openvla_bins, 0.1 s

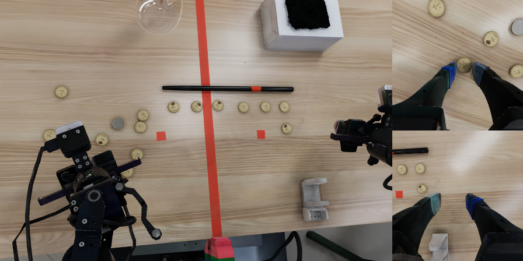R 303 -10 715, -20 -30 93, 97 5 22, 34. L -198 64 645, -36 -18 91, 89 -37 28, 24. Camera 701, 23 -21 -95

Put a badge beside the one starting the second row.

128 128 128 128 128 128 92 128 128 128 128 128 128 32
